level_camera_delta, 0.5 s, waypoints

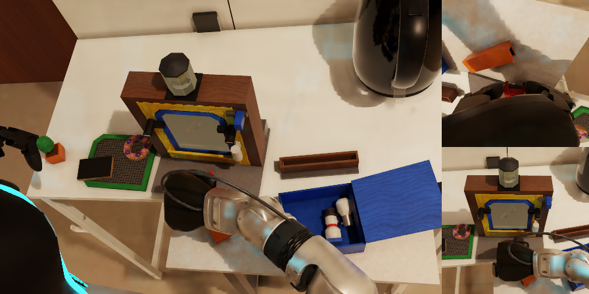R -162 690 281, 15 93 33, -98 18 -4, 31, tips -30 64 127, -27 102 122, -56 44 54. L -412 539 285, 27 94 -22, 59 2 80, 31, tips 7 67 131, 4 105 135, 43 41 59. Camera 708, -17 86 48, 98 20 0

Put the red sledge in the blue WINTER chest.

R512468492497500506469m500500500 L500500500500500500497t500499500i500500500
